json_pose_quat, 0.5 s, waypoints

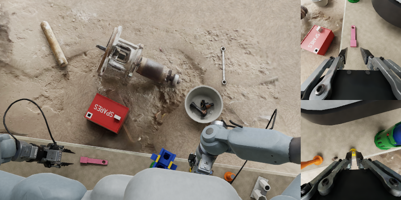R 135 -126 151, -34 8 -94, 22 97 1, 12. L 117 362 155, 1 -66 -75, -100 -3 1, 39. Camera 100 44 1551, 21 3 -98, 14 -99 0
{"right": {"position": [0.135, -0.126, 0.151], "rotation": [0.175, -0.110, -0.978, -0.024], "gripper": 0.012}, "left": {"position": [0.117, 0.362, 0.155], "rotation": [0.246, 0.672, -0.652, 0.249], "gripper": 0.039}}

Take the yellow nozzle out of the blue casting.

{"right": {"rotation": [0.173, -0.111, -0.978, -0.023], "gripper": 0.028}, "left": {"position": [0.117, 0.361, 0.155], "gripper": 0.040}}
